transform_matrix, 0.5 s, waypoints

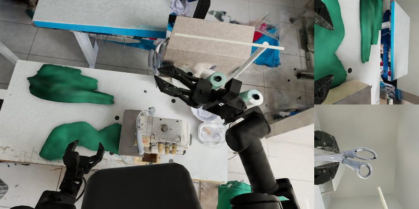R 405 -68 522, 41 90 16, 91 -41 -6, 24. L 274 219 118, 81 -13 -58, -14 -99 2, 95. Camera 142 -8 1080, 29 -9 -95, -5 -100 8
right matrix: -0.015 0.912 0.411 0.405 -0.169 -0.407 0.898 -0.068 0.985 -0.056 0.161 0.522; gripper: 0.024
left matrix: 0.572 -0.145 0.808 0.274 -0.066 -0.989 -0.131 0.219 0.818 0.021 -0.575 0.118; gripper: 0.095

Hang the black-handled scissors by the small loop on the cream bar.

right matrix: -0.069 0.915 0.397 0.442 -0.298 -0.399 0.867 -0.045 0.952 -0.058 0.300 0.550; gripper: 0.000
